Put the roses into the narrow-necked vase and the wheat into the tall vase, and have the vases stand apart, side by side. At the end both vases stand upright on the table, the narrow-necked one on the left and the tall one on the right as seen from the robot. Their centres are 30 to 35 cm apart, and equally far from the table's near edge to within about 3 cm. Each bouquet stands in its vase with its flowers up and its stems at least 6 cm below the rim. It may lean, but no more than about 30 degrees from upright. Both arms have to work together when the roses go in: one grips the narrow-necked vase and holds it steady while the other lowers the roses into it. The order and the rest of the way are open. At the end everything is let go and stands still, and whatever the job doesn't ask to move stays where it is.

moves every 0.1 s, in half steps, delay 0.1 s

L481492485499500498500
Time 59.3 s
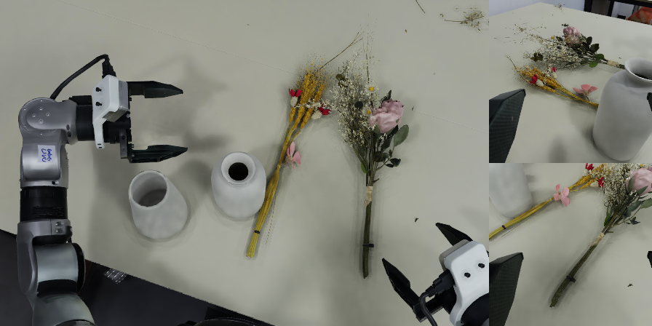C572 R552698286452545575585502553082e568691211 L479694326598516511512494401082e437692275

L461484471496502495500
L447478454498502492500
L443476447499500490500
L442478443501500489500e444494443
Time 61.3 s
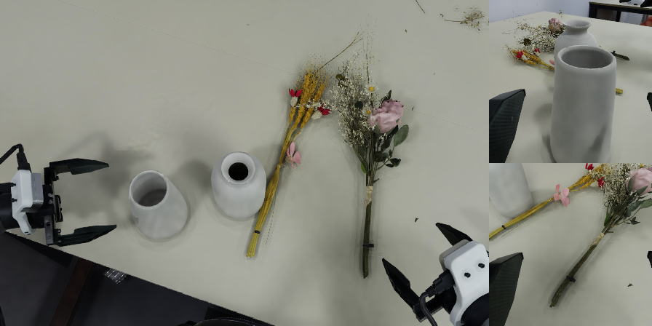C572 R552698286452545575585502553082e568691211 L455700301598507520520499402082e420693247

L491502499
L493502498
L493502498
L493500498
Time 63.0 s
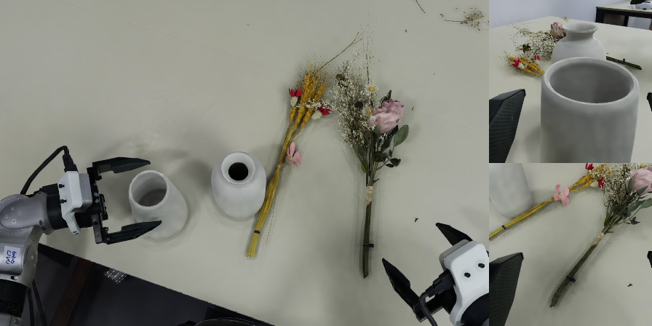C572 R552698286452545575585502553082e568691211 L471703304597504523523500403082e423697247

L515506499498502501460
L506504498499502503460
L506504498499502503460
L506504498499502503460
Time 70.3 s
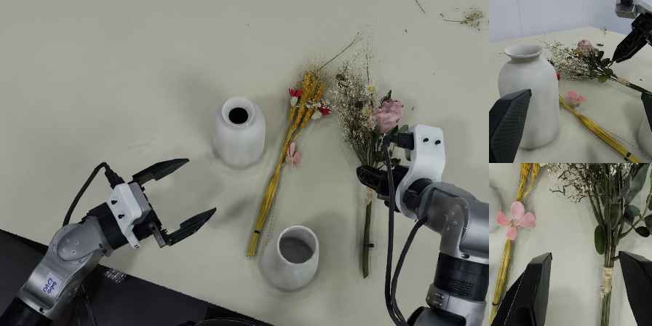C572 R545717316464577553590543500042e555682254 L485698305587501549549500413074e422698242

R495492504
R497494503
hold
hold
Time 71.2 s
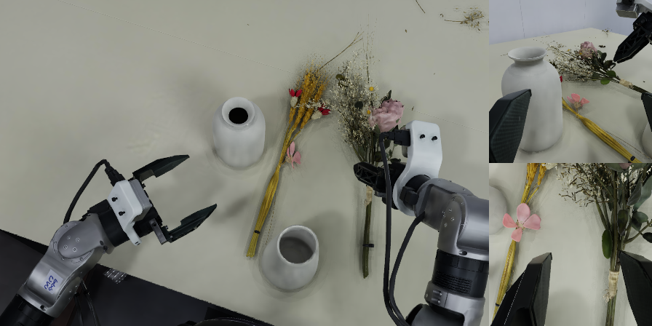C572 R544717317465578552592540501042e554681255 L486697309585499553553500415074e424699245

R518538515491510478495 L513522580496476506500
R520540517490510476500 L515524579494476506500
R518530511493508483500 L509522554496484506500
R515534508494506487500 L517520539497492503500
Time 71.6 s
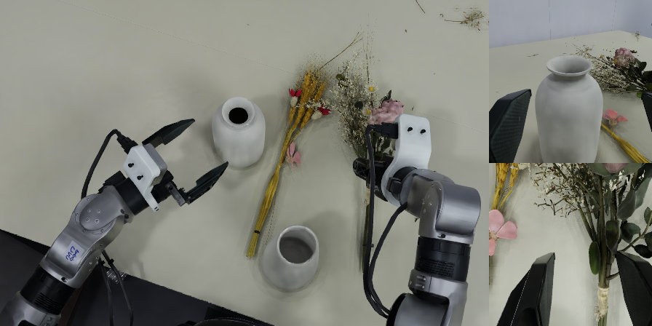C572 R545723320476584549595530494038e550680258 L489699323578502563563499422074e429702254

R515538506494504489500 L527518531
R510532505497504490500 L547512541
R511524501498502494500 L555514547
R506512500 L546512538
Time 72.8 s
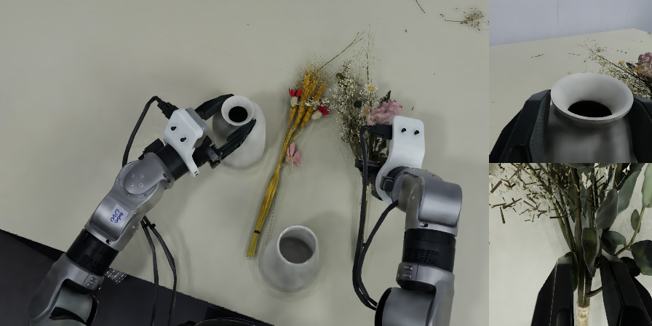C572 R546729321480585548596526492014e548680259 L500701334576503565565499424046e440704265

R502482506509500501490 L506502498
R499460511518500505490 L504500499
R488426516532494513490 L503480495
R476398523541488516490 L500460494
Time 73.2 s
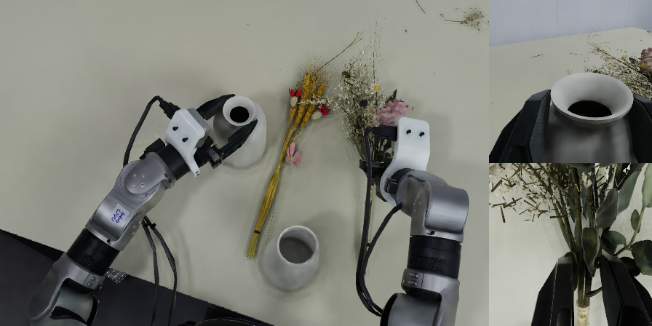C572 R548725321480582554596527494014e551682257 L500701334576504564565500424046e439703265

R470386516544482517490 L491440473500506500490
R465386509544478517490 L484422457504510494490
R466394500538476515490 L482428445508514491490
R465400497536476514490 L485448442506516492490
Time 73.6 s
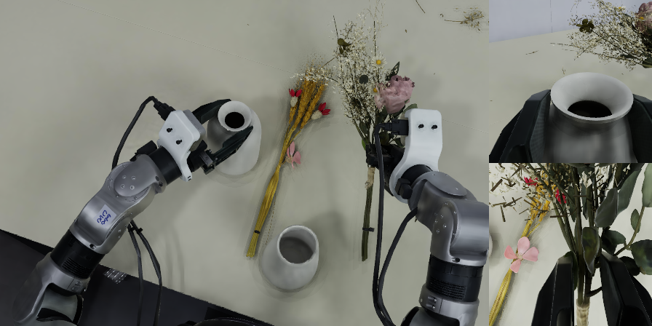C572 R544707323468565569593534512014e555683253 L498695328579508561561500421046e434701264

R473424494527480512490e524490482 L486462456506512494490
R472426490527478512490e525488481 L494464475508508493490
R468422487529476512490 L498468492508502493490
R467432488525478511490 L498474501506500494490
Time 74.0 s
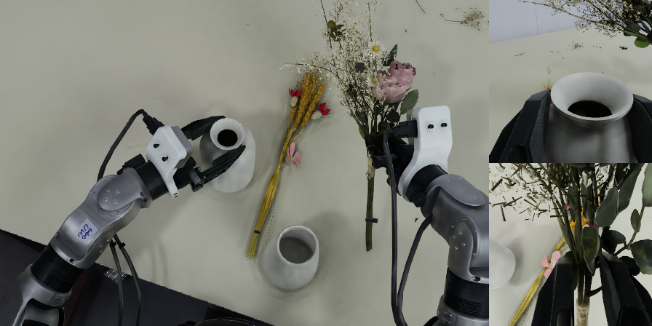C572 R540694322456551574589534529014e559681250 L496693322582507556556499417046e430700261

R468430485525478511490 L496478501506500494490
R466424486527476512490 L497478503506500494490
R471428488525480513490 L497478503506498494490
R463426491527478512490 L497482503505498496490
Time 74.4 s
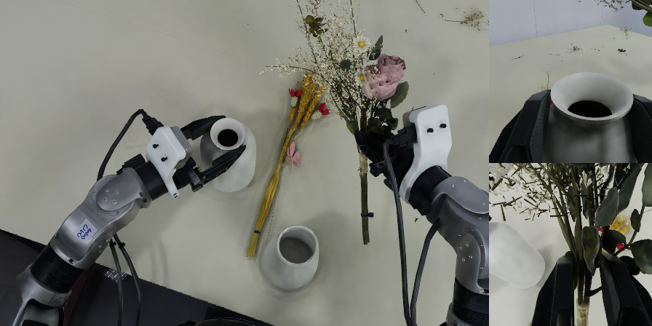C572 R535684320445540573583533544014e561680249 L496692322583506556556499417046e430700261

R457420491530476514490 L498488501
R462428493527480512490 L500492500
R456432495525480513490 L500496500
R448428496526478515490
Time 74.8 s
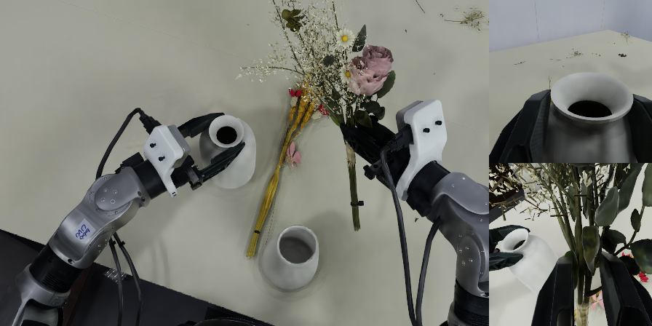C572 R528674319435528571576531558014e560679250 L496690322583504556556500417046e430699261

R451432497525480513490
R449436498525480513490
R443436500526478515490
R446438501523480513490
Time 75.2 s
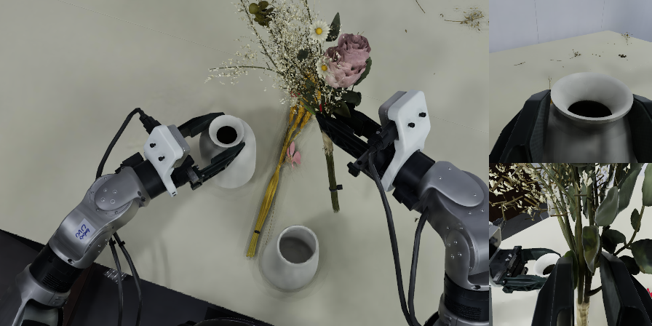C572 R518664318424513564565526572014e558678253 L496690322583504556556500417046e430699261

R449442504523482513490
R443442506522482516490
R441444507522482516490
R440444509522482516490
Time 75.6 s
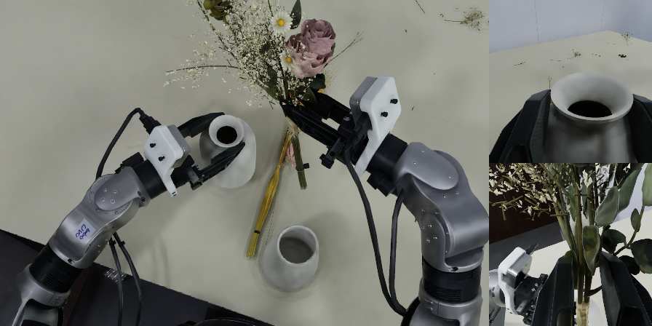C572 R507655319417500555554521582014e552676258 L496690322583504556556500417046e430699261

R440446509522484516490
R442450510520484517490
R462462506514490512490
R469468508512492511490
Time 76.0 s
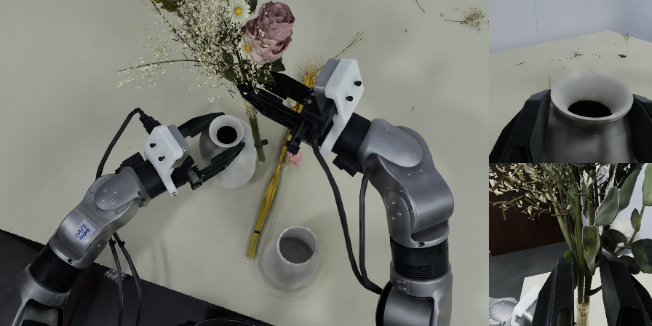C572 R496647321412488546544515588014e546674262 L496690322583504556556500417046e430699261

R470472505511492509490
R470472505509492510490
R478476503509494510490
R482478502507494508490
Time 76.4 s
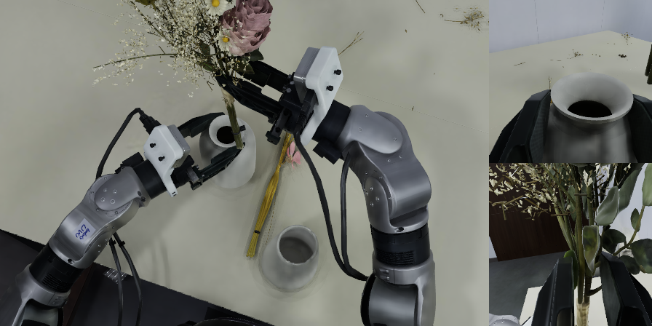C572 R491644322411483542540512591014e542672264 L496690322583504556556500417046e430699261

R484480501506494506490
R485482501506496506490
R485484501506496506490
R487482500506496506490
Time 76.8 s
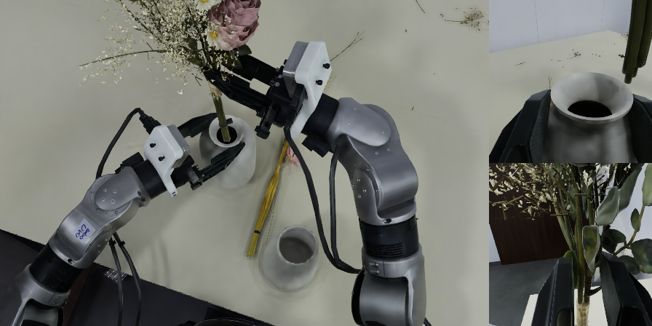C572 R488643322410479539538511592014e539671265 L496690322583504556556500417046e430699261

R488482502506496504490
R493486498504496505490
R497490497
R499490496
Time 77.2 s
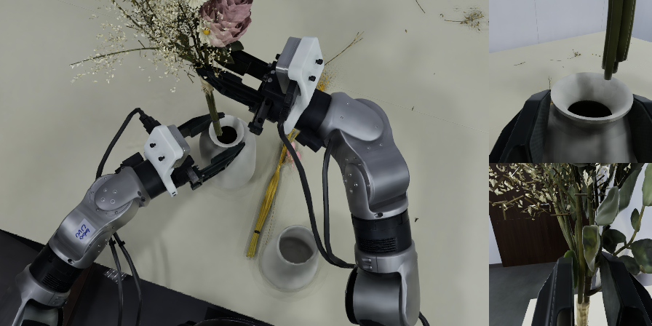C572 R486641323410478538536509593014e538670265 L496690322583504556556500417046e430699261

R499492496
R499492496
R499490496
R499492498
R499492498
R499494498
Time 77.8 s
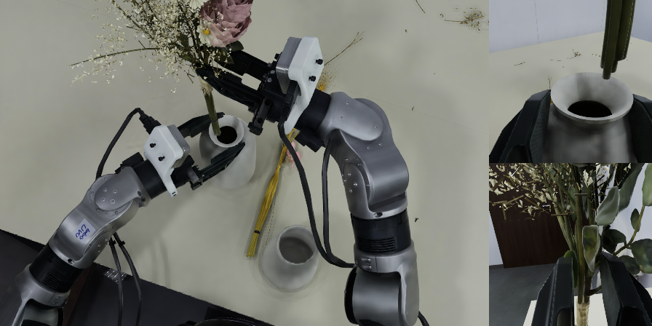C572 R486641322410477537536510593014e537670265 L496690322583504556556500417046e430699261

R499496498
hold
hold
R509498510498510501490
R520496523496520501490
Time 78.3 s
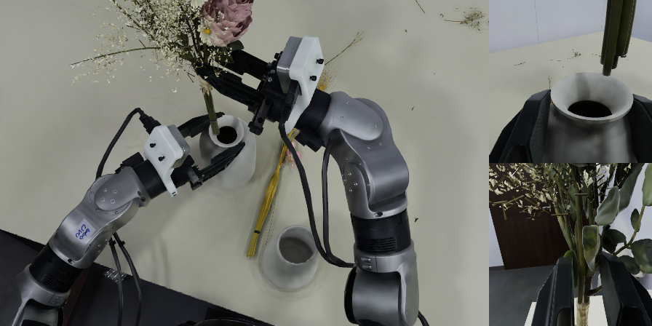C572 R486640322410476537536510593014e538670265 L496690322583504556556500417046e430699261

R523514524496520499490
R523536524494518500490
R516564512494510502490
R509576501496506501490
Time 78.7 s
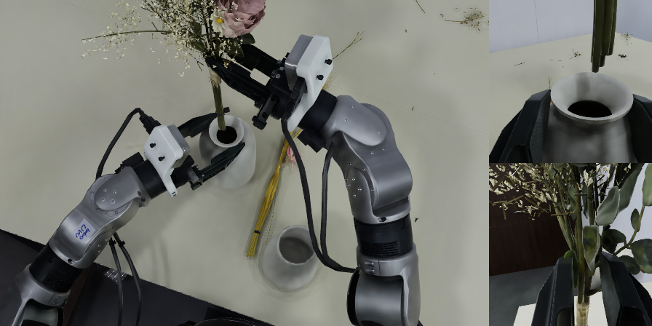C572 R490645326415476548546513588014e539675264 L496690322583504556556500417046e430699261

R502582493496502501490
R499580490497502503490
R497584490495500504490
R497576490
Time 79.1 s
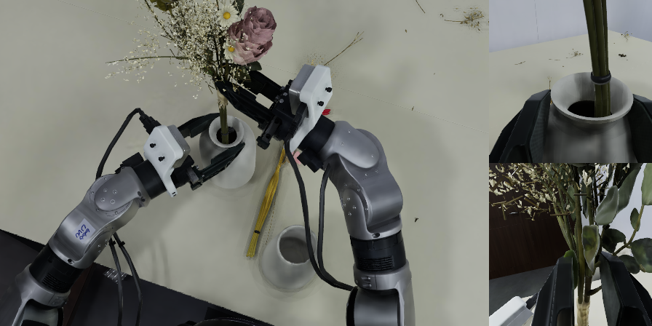C572 R491660325417475550546519587014e540685261 L496690322583504556556500417046e430699261

R498556492498500501490
R498548494
R498544494498500501490
R498544494
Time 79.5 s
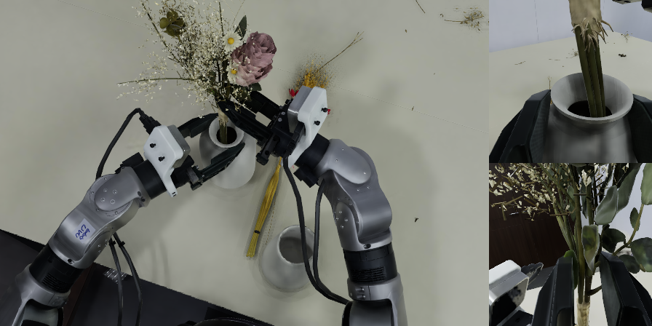C572 R491668324417474550546520587014e539691258 L496690322583504556556500417046e430699261

R501540496496500501490
R499534496
R499528496
R497526497
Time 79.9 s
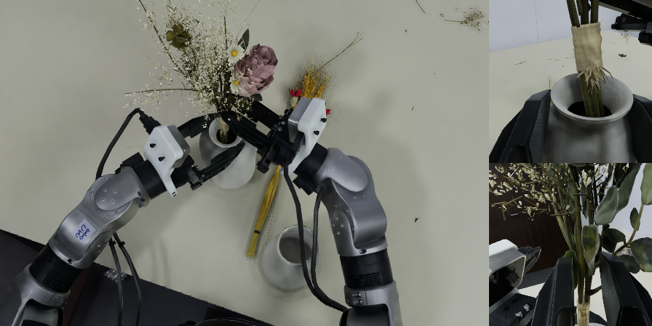C572 R491673324417474550546521586014e539694256 L496690322583504556556500417046e430699261

R497528497
R497528497496500499490
R499526498
R497520499498500501529
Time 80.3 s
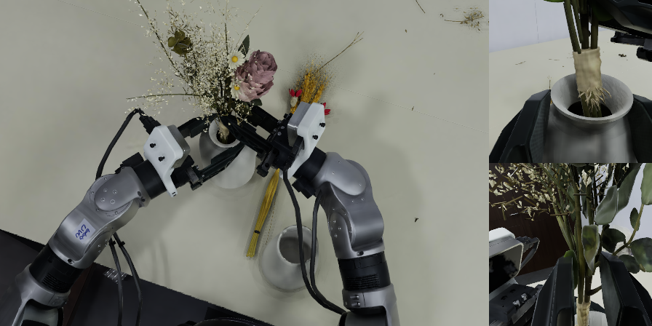C572 R491675323418474550546522586014e538695256 L496690322583504556556500417046e430699261

R497514499498500501529
R497514499497500499522
R499514498
R499512496
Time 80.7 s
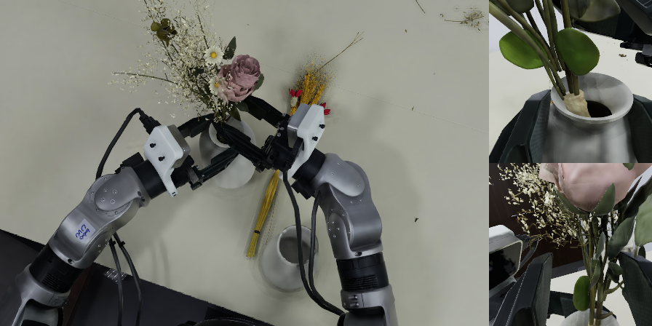C572 R491676323418473550546522586041e538695256 L496690322582504556556500417046e430699261

R499512498
R497508499
R497506499
R500504500
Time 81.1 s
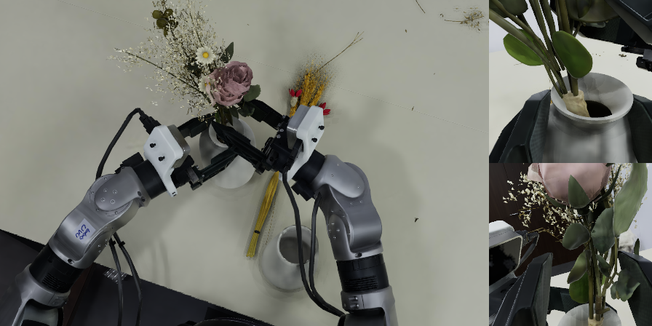C572 R491677323418474550546523586041e538696255 L496690322582504556556500417046e430699261

hold
hold
hold
R521492487496506495500 L480498496
R543484476492512488500 L457498491500496500490
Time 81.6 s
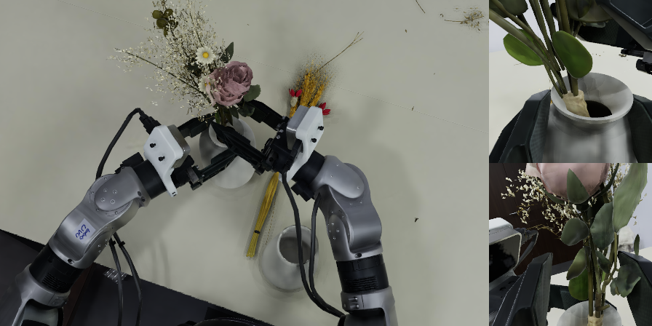C572 R492677323418476552547523585041e540696254 L495691322582504557557500418046e429699259

R553476464489514485500 L434500490499492498490
R551472462486514483500 L425498491501490496490
R550476465487516485500 L425498495503488495490
R536492480483516487500 L423498496503486497490
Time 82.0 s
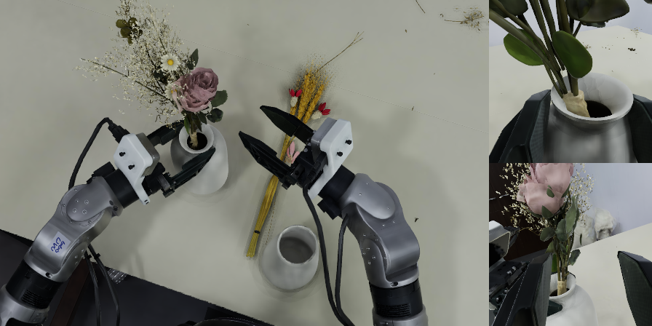C572 R503674317422490562559522578041e548696250 L483693320579505562562500421046e424698252

R523508494481516487500 L419502497501484497490
R518518505479516488500 L420504499501482497490
R514520512479518488500 L419500497501482497490
R509524516480518490500 L416498494501480497490
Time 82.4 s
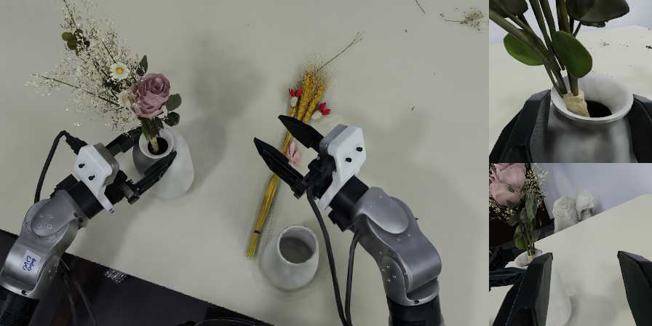C572 R506677317429505570568526568041e551695249 L469694319572504569569500428046e421696244

R507524517480518490500 L418500493499482498490
R504528520478518490500 L417496489501480497490
R503530522476518491500 L415494485501480497490
R504532524477518493500 L417494485499480498490
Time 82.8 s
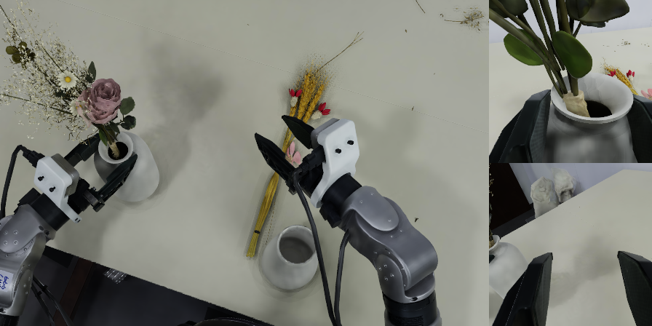C572 R506683320437519575577528557041e549694251 L455694317564504577577500436046e420695236

R506542525474522490500 L424508485499482498490
R505548528469526489500 L425526484499482498490
R504552526467528488500 L446546488499486498490
R505554522466530486500 L468556493499492503490
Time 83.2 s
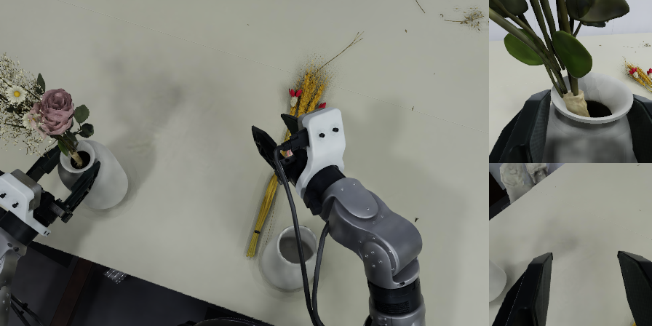C572 R506691325450536579586531540041e543693255 L443696315556502583583500444046e421696231

R507554517467530483500 L488542495499498503525
R508552512467530483500 L494526494494500502525
R511552507467530483500 L496516493494500502521
R509552503466530486500 L496522493490498501500
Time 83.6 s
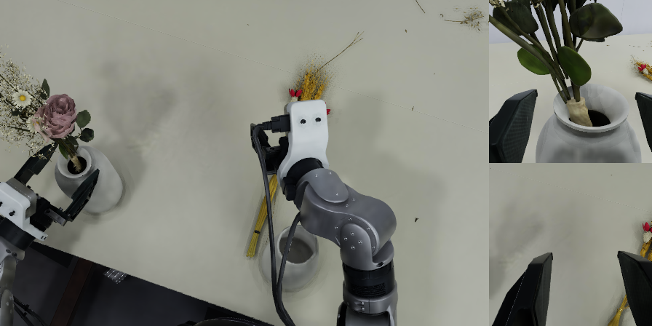C572 R507700327469555577595527518041e535692259 L443699315555500583583502445069e422698231

R511552501466530486500 L496522495490498501500
R512550498466528486500 L496522495490498501500
R513550494464528486500 L497518497492500501500
R514550491464528486500 L497512497
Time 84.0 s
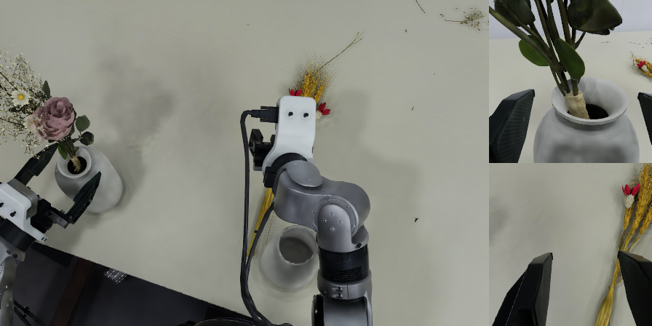C572 R508708327487572568598521497041e529689261 L443701315555502583583501444069e422698230

R508534493476518491500 L497508499
R508530491479516492500
R508528491481516494500
R505528490479516494500
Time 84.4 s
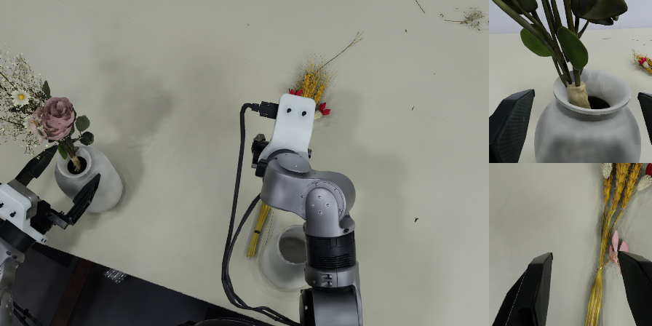C572 R510715325498582557597515482041e526687262 L442701315555503583583500445069e422697230

R500520494486510496500
R504514494488508495500
R503514495489508497500
R502514493489508497500
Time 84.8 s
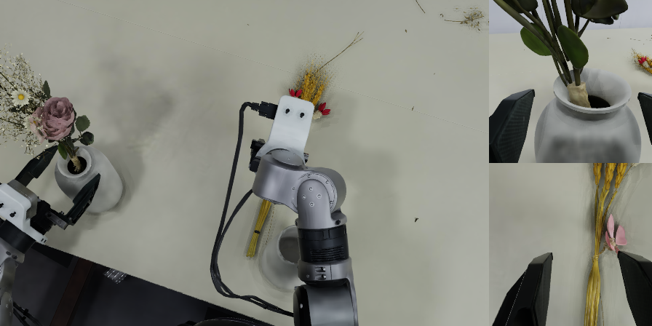C572 R511718324502587550596512475041e524684263 L442701315555503583583500445069e422697230

R502514493487508498500
R503514495488508495500
R501510496491506497500
R501506497495504497500
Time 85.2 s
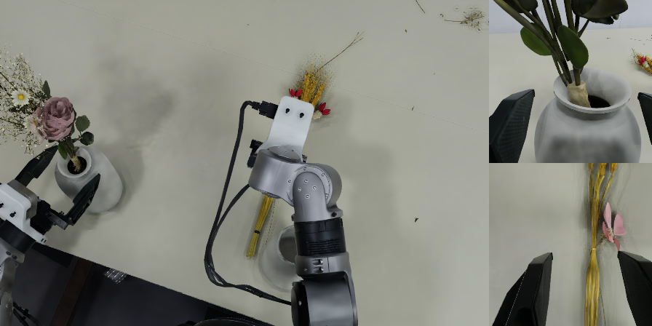C572 R511721323506590543595509470041e523682264 L442701315555503583583500445069e422697230

hold
R499496503
R499496503
R499496503
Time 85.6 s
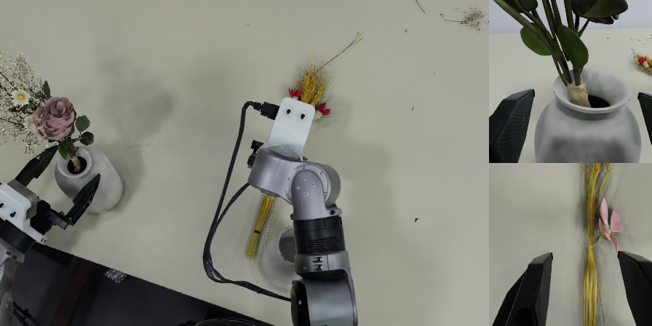C572 R511721322506591542595509469041e523682264 L442701315555503583583500445069e422697230

hold
hold
hold
hold
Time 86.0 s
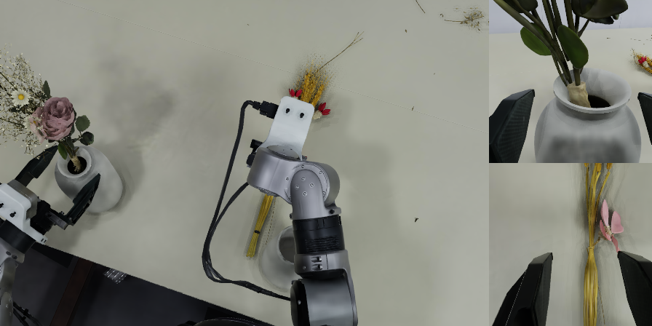C572 R511721323506590542595508469041e523682264 L442701315555503583583500445069e422697229

hold
R501524491497498503491 L485494480503496497500
R502550480492498507491 L472488459505492496500
R504558480492498507492 L461476443511488494500
R505548488495500504500 L459466440515488493500
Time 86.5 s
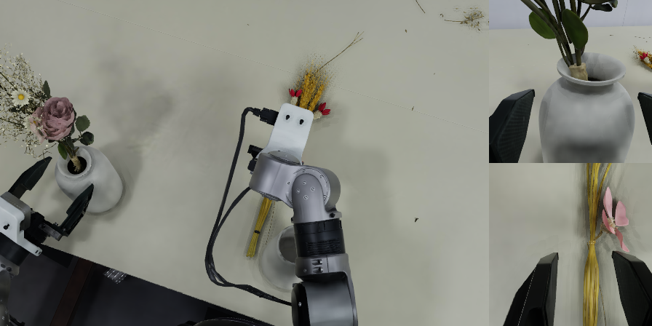C572 R511727320503592539595510470032e524684263 L438702309552502586586499448069e423697224

R504534494 L461468445515490493500
R503530495 L477476469511494496500
R503526497 L492482488508498498500
R503518497497500499470 L499490496
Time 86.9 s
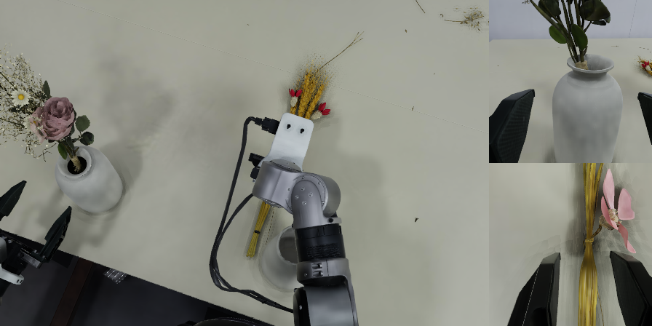C572 R511732320502592539595511470031e524686262 L433699302548497588588500452069e425696218

R505512496497500499470 L499494498
R504506499498500501484 L497496499
R504502499 L497496499
R504502499 L497496499
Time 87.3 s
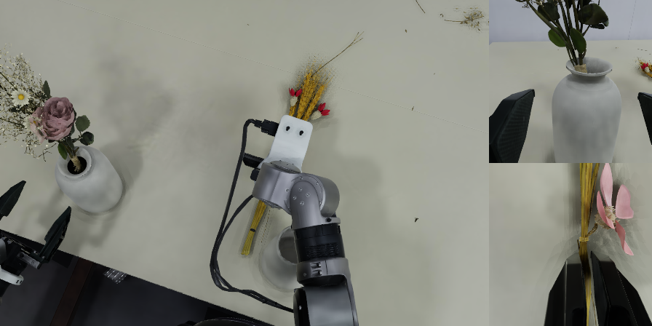C572 R511733320502592538595510470005e524686263 L433698302548496588588500452069e425696218

R504502499
R500482513508500499497
R493462525516500499497
R491438537527496498497
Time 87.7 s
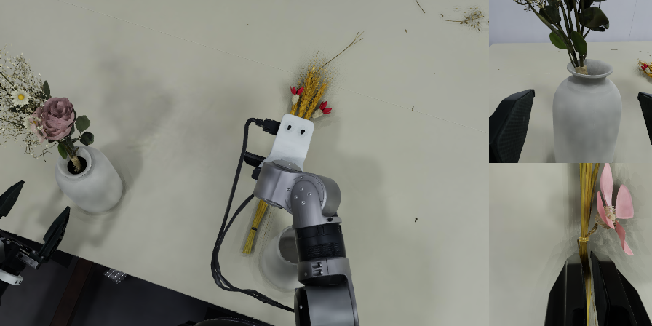C572 R511731321503591542595511470005e524686263 L433698302548495588588499452069e425696217

R487426538531494498497
R488428535531492498497
R488426529530488501497
R489424525532486500497
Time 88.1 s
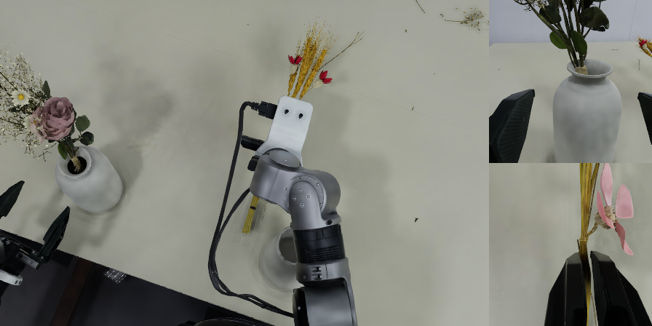C572 R510719328502582557596514477005e524686263 L433698302548495588588499452069e425696217

R489434518526488502497
R490432514528486501497
R491426511528482501497
R492434509526484502497
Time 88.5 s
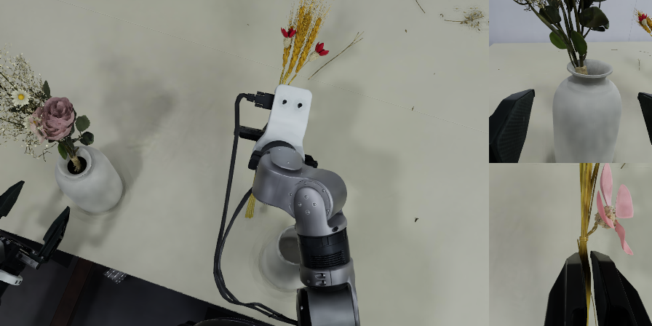C572 R509706331497571571598517487005e526686263 L433698302548495588588499452069e425696217

R493434504524482503497
R492424502528480503497
R494436502524482503497
R491432497525480505497
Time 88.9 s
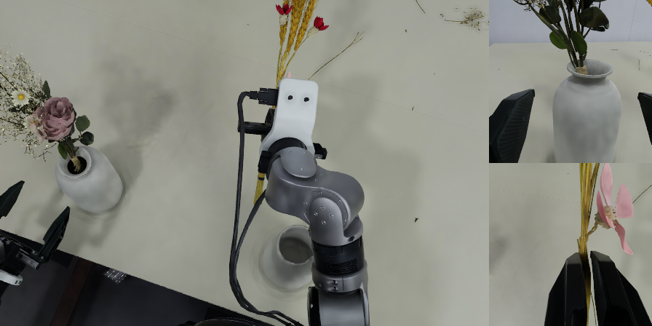C572 R509694332489559580598518500005e529685263 L433698302548495588588499452069e425696217

R492424494527476504497
R494436494522480503497
R492434488525478505497
R492428482527474506497
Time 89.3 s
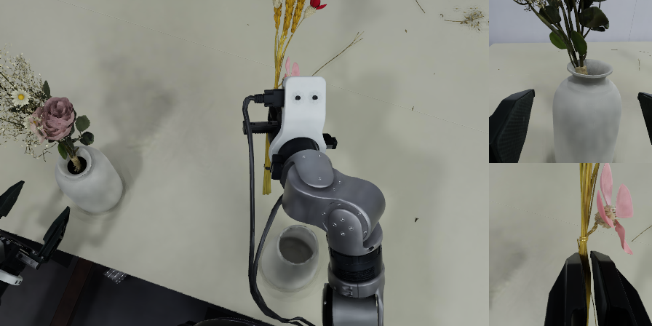C572 R508684331479548585597518514005e534684263 L433698302548495588588499452069e425696217

R498420473534472508497
R495426464534470508497
R495432453532468508497e555506480
R497438446532468508497e557506475
